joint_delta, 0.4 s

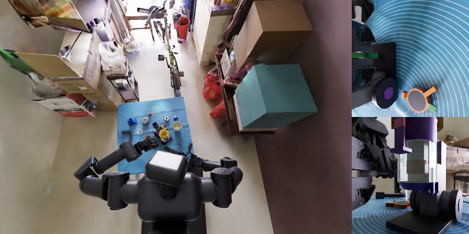R joints -21 -36 90 -81 -119 -9 45, 262 59 106, 44 90 3, 3 2 -100, 10. L joints -13 59 -45 -131 -136 -59 -3, 306 138 112, 29 -40 -87, 84 55 3, 9. Camera 74 -34 1341, 35 0 -94, -2 -100 -1

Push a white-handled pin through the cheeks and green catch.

R500500500500500500500490 L496494497504498498500491
